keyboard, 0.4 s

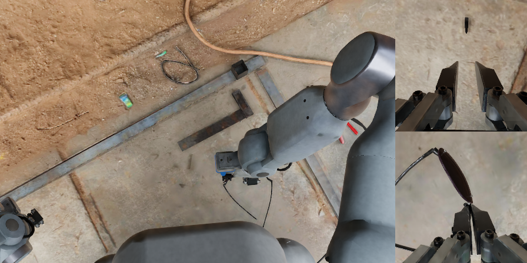R 129 1375 190, 0 100 0, -7 0 100, 4. L -410 1326 51, -9 99 11, 76 -1 65, 18. Camera 1436, 0 98 21, 100 0 0

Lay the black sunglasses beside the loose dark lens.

R> d69 r12 w53 q4 x4
